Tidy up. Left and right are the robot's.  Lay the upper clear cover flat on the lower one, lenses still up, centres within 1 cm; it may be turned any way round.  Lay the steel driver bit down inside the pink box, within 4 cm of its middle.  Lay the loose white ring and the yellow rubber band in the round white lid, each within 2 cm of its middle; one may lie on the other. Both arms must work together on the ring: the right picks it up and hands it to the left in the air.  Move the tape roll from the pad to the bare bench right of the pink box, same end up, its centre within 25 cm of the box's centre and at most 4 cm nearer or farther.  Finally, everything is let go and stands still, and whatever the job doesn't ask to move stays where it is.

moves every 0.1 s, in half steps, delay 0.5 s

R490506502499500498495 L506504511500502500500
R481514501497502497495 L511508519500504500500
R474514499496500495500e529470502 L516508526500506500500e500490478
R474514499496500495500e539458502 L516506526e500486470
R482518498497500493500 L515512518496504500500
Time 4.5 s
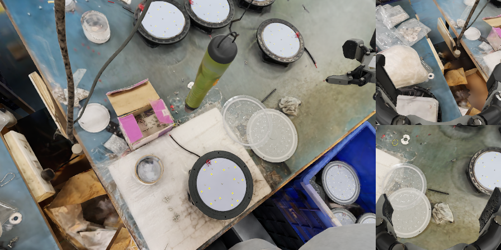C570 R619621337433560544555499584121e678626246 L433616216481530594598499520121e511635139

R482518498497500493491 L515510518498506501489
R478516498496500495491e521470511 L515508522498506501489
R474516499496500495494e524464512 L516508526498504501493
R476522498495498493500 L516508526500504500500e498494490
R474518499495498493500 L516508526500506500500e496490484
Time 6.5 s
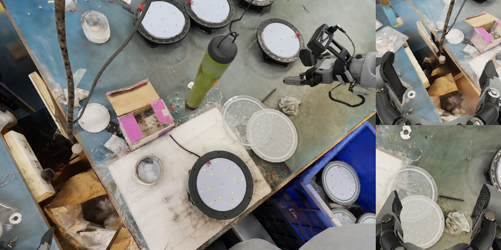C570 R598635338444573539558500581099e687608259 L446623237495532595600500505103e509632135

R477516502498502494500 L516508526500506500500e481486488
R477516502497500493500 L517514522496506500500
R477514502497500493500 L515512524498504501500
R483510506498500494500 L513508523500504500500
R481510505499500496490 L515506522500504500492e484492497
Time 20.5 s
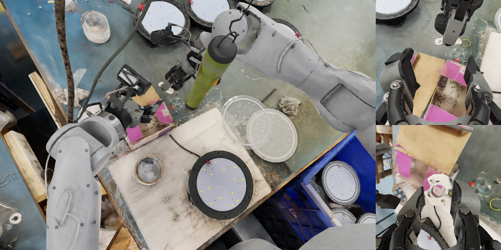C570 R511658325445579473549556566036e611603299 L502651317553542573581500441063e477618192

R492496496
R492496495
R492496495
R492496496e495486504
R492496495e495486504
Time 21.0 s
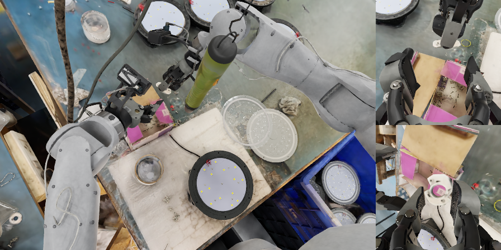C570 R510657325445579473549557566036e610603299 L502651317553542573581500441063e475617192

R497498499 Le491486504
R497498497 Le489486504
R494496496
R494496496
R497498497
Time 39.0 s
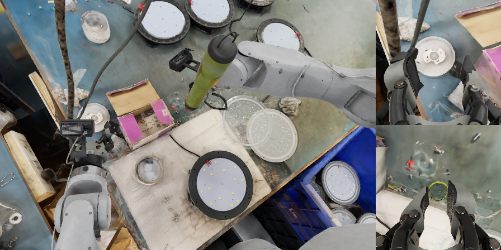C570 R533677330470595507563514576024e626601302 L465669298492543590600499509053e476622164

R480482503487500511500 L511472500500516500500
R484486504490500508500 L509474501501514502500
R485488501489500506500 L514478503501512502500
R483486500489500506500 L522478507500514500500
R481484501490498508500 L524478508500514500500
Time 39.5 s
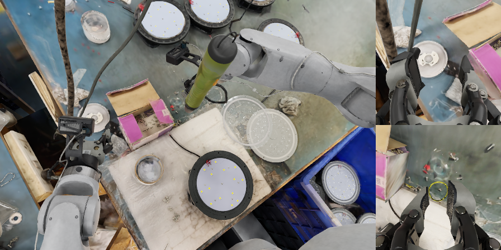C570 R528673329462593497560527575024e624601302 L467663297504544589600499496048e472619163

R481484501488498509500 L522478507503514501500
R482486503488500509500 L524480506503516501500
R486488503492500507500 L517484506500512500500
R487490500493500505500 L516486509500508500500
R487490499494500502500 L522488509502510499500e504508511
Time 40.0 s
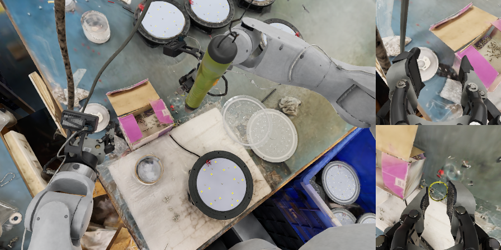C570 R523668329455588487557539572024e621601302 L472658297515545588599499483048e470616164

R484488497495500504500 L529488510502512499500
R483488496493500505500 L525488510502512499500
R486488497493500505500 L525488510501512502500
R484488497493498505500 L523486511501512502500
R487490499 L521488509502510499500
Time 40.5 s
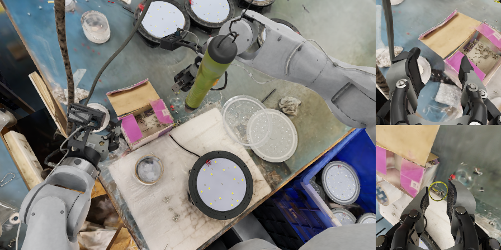C570 R520665328450584480553548570024e618601302 L476655298524544586597500474048e469615166

R486492497496500501500 L519492512502508499500
R485490495 L523494517502510499500
R485490493 L526492518500512500500
R485488493499500503500 L524492519501510502500
R484488491 L524492519503510501500
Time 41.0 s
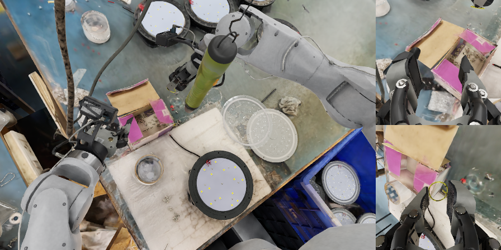C570 R515662327447581475550554568024e614601301 L484652300533544584593500463048e470616169

R485490493498500501500 L526494518502512499500
R487492494 L516494513500506500500
R492494496 L512496515501504502500
R492496496 L517500517500506500500
R492496496 L520500520502508499500
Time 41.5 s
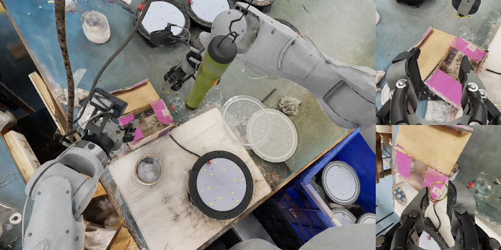C570 R511659325445579473549556567024e611600301 L490650304541543580589499455048e470616174

R492496496 L516498520502506499500
R495496498 L513500517501506502500
R495496498 L515500516501506502500
R495498498 L512498515
R495498498 L511498513500504500500
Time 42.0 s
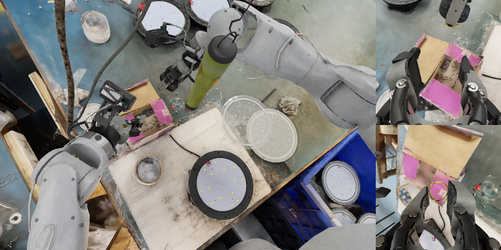C570 R508657324445579472548557567024e609599300 L495650308546542578586499449048e471616180

R497498497 L509500512
L508500510500504500500
L508500510
L506500511501504502500
L508500510
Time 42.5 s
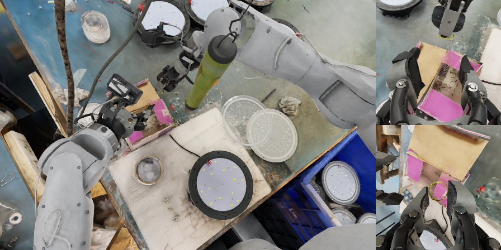C570 R506655323445579472548557567024e607599300 L498650311549542576584499446048e472617184

L507498508
L507498508502504499500
L506500511
L506500511
L508500510500502500500
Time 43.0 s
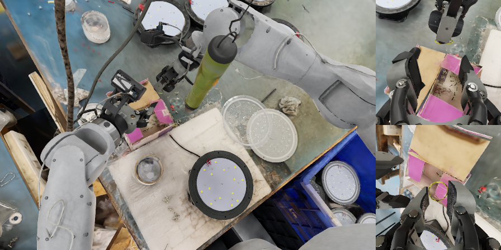C570 R506655322445579472548557566024e607599300 L500650313551543575583499444048e473617188

L507500508501504502500
L507500508
L505498509
L504498505e494490507
Le493490505
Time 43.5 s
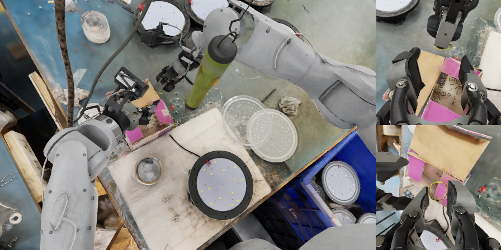C570 R506655323445579472549557566024e607599300 L501651315553542574582499442048e474616190

hold
hold
hold
hold
hold
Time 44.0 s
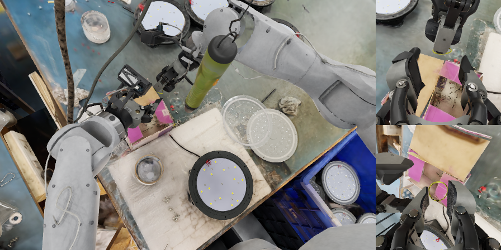C570 R506655322445579472549557566024e607599300 L503651316554542573581500441048e474616192

hold
hold
L504508505
L511514511
L516516515
L515514516
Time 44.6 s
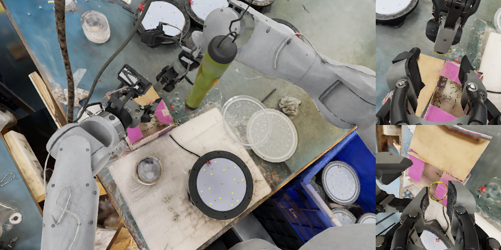C570 R506655322445579472549557566024e607599300 L503651317554542573581500441048e474615192

L511510513
L508508510
L508508510
L508508510
L507506508
L505504509e498490511
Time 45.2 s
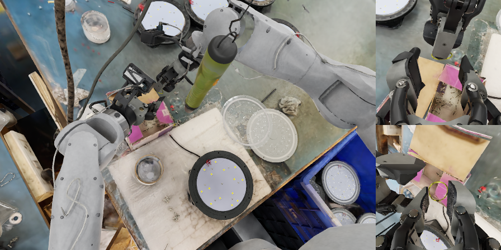C570 R506655322445579472549557566024e607599300 L505654319554542573581500441048e476616195

L505506509e498490511
L503504503
hold
L503500501500500500494
L503500501500500500494
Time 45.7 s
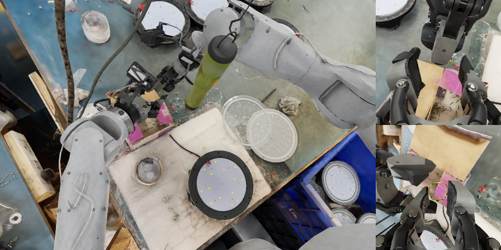C570 R506655322445579472549557566024e607599300 L507655322554542573581500441048e478616197

L503500501500502500488
L500500500500500500488
L500500500500500500488
L500502500498500501488
L498502501497500499488
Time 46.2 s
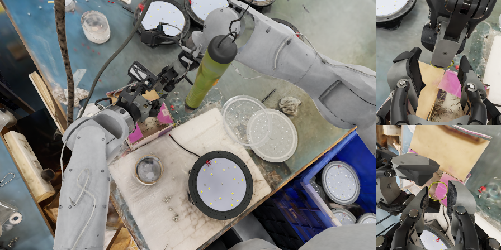C570 R506655323445579472549557566024e607599300 L507656322554542573581500441046e477615198

L498502501500500500488
L497502499500500500494
L497500499500500500494
L497500499500500500494
L497500499500500500504
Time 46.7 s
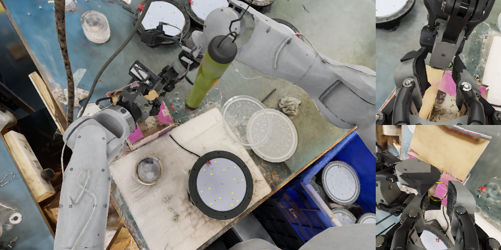C570 R506655323445579472549557566024e607599300 L508656322554542573580500440030e477615199

L499500498
L500500500
L500502500
hold
R501502502500500500514 L500502500500500500506
R501502502500500500512
R500500500500502500508
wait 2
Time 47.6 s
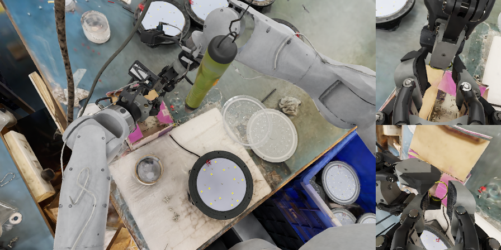C570 R506655323445579472549557566024e607599300 L508656322554542573580500440029e477615199

hold
hold
hold
R505490507
R509480512
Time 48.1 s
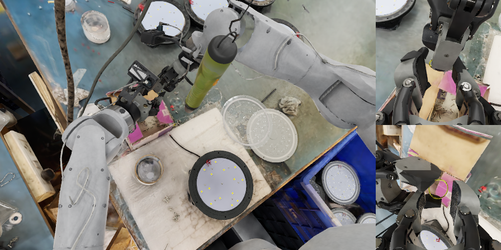C570 R506655322445579472549557566035e607599300 L507656322554542573580500440029e477615199

R509476514
R512476515
R516480515499502496500
R519480516498504494500
R516480515
R520488514500506494515 L491500493500496500500
R524494512498508490515 L482500485498492501500
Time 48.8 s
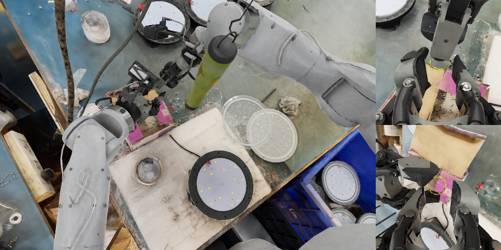C570 R507652324445579472549557566035e608597301 L507656322554542573580500440029e477615199

R526498512498508490510 L474502482498490501500
R528498513498508490500 L475500484500490500500
R521498509499504492500e509482507 L481502488499494498500
R518500508499504492514e507480506 L480502486497494499500
R521502509499506492514 L477500483498490501500
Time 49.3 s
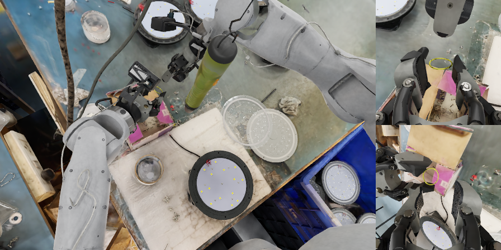C570 R512649328448581473555556562044e610595302 L507656322553542574581500442029e477615197

R523504511498508490509 L473502480498488501500
R522504507498508490500 L475502479498490501500
R522504507498506490500 L473502480500490500500
R522504509498506490500 L473502480500490500500
R516502509500506494500 L479502484498494501500
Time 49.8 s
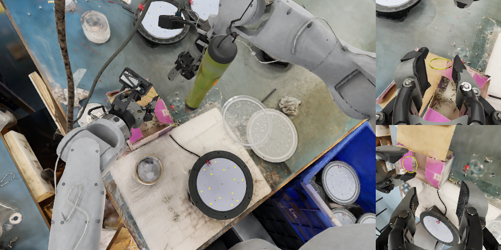C570 R518649330453585474563552558058e612592303 L502656318548543577585500448029e475616191

R515502507500506494514 L480500486498494501500
R519504506497506493514e504480505 L475500484500490500500
R519504506497506493509e504478505 L473502480500488500500
R523502515500506489500 L473502480497490499500
R521502511498506490500 L474500482497490499500
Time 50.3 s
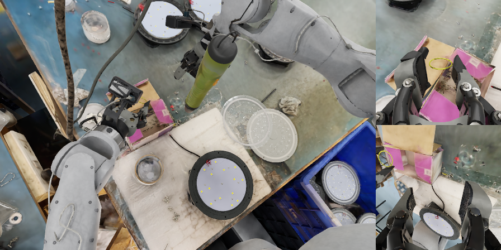C570 R523651332459588475570548553063e614591304 L496656313541543580589500455029e472617184

R518502508499506492500 L471502481498490501500
R519504506499506492500 L475502479498490501500
R515502505500504494500 L482502485500494500500
R515502505500504494514 L482502487500494500500
R519504506499506492514 L475504484500490500500
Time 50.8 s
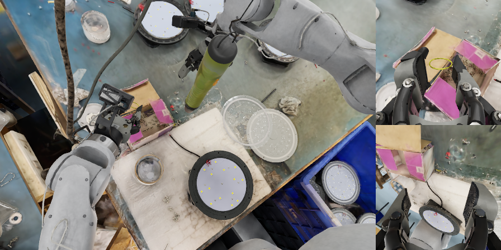C570 R528652333464590476576544547076e615588305 L490656310534544583593499462029e471616179

R522504507498508490509e501480504 L471504481498488501500
R522504507498508490500e499476503 L474504482498488501500
R524504512500508489500 L474504482500488500500
R524504512498508490500 L474504482500490500500
R517502506497506493500 L479504484497492499500
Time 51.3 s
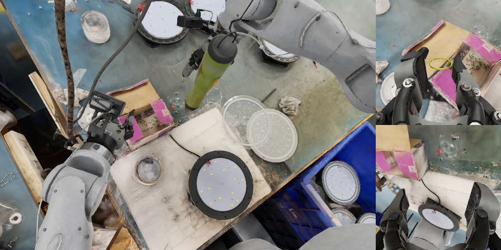C570 R532653335468592476581540544081e615587305 L486657306529544585595500468029e470616174

R518504504499506492512 L479506489500490500500
R523506500498510490512 L475512490500486500500e511512483
R528508500498512488508 L474516488500484500500e511514485
R530508500498510488500e510482503 L474514488500484500500
R525506499498508490500e508480504 L479512491500488500500
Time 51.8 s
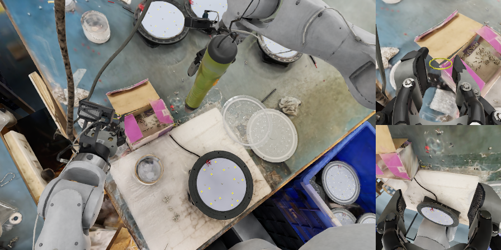C570 R537654336474594476587533537089e616584305 L480658302520545587597500478029e470616168

R527506498499510492505 L479514495500488500500
R525508493499512492505 L480518499502486499500
R526510490498512490500 L481522501502486499500
R526510488497512493500 L480524499500486500500
R526510488497512493500 L481522501500486500500
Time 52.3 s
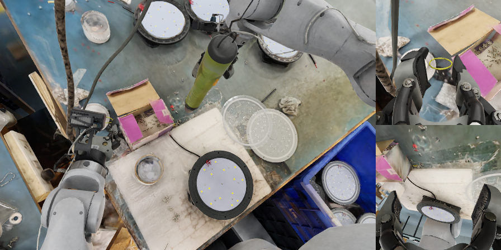C570 R544656336481595475593526527101e618583306 L473661299509545589600500490029e471618165

R527510486497512493505e520484501 L484520502502486499500
R523510483497512493505e518482502 L485520501502486499500
R527510488501512491500 L485520499500488500500
R525510486499512492500 L484520502500488500500
R523510483497512493500 L484520502503486501500
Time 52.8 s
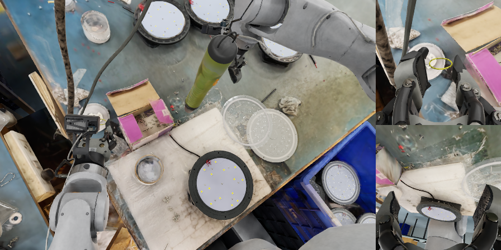C570 R550658334485596476597519516105e622582306 L469665299498543590600500502029e473620164

R515506488499508496500 L490516502502492499500
R515506488499508496505e511488500 L493514498499494498500
R520508486498510494505e507472502 L489512500500492500500
R527510488499512492500 L490512502500492500500
R528508489500512489500 L489514500500492500500
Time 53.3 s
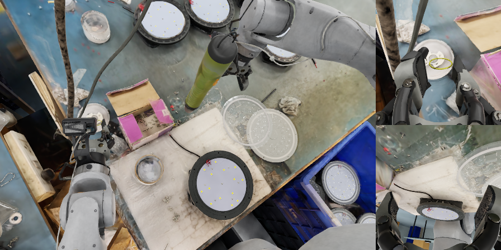C570 R556661331489597476599512504109e627580307 L465669300487542590599500514029e476623166

R527508488500512489500 L487514500500492500500
R519504493500506494500 L491510499
R519506493500506494506 L496504500
R519508489500510494506 L496502500e508506499
R524510485501512491500 L496502500e508506499
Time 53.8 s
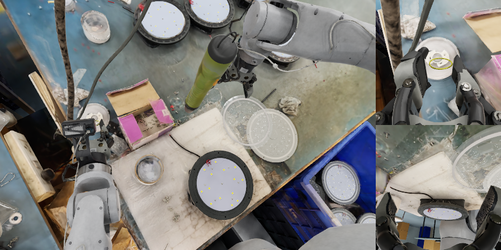C570 R560664327491596475600508494113e630576307 L463672300482541589598500520029e478625167

R525510486501512491500 L497504497
R525510486501510491500 L497502499
R522514485503510490500
R520516486505508490500e486476497
R518516487505506490500e484478497
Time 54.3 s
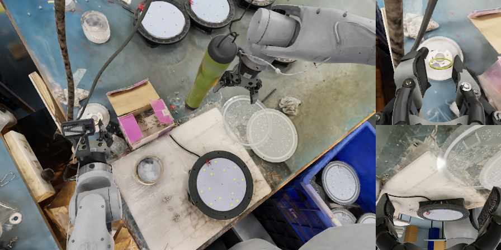C570 R566666324494597475599502484118e630569307 L462673300479541589597500523029e480626167

R515514490505506492500
R511512489505506492500
R507506491502504495500e482480496
R505508492503502497500e472474493
R508510499508502493500
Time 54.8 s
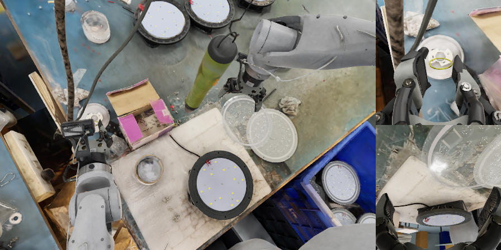C570 R571670321499597477596494474118e629563306 L462674300479541589597500523029e480626167

R507512495508502493500
R504512494506500493500
R504512492504500494500e460478491
R504512492505502496500e453472488
R506506500506500493500
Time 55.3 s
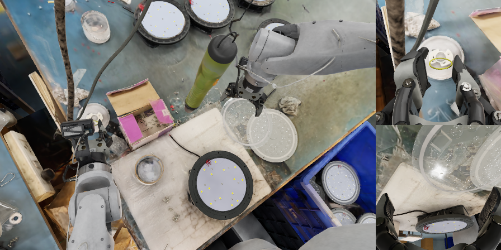C570 R573673319504598481594491469118e625560305 L462674300479541589597500523029e480627167

R506506500504500494500
R504506499505500496500
R505508496505502496500e463482486
R502510493503502497500e453478483
R506506500506498493500
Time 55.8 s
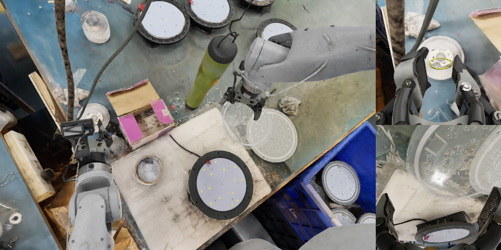C570 R574676318508599486593488466118e618556304 L462674300479541589597500523029e480627167

R504506499507500495500
R503508497505500496500
R503508497505500496500e470494488
R503510497505502496500e465492487
R504504499
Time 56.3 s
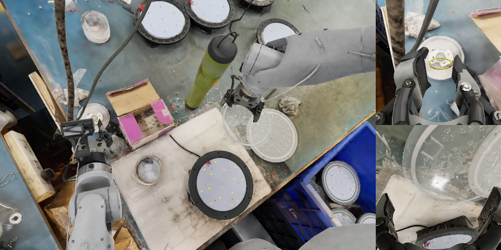C570 R575678318510599489592486464118e612554302 L462674300479541589597500523029e480627167

hold
hold
hold
hold
R500506500 L497508510
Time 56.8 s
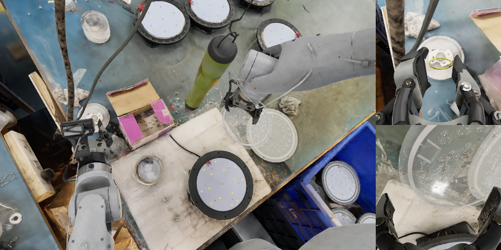C570 R576680317514599494591485462118e606553300 L462674300479541589597500523029e480627167

R502514499 L496514518
R502514499 L496508518
R502514499 L496508518
R500514500e481506494 L493512522
R502514499e479506495 L495514526
R503508501 L496506518
R500512500 L496506518
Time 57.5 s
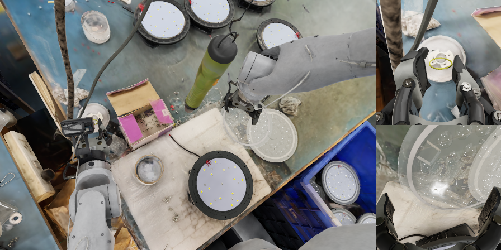C570 R576681317514599494591485462118e605553299 L461676302479542588597500523029e481627170

R500516500 L493510522
R502514499 L496510518
R509508496 L497506514
R517506494 L497506514
R526508490 L497502510
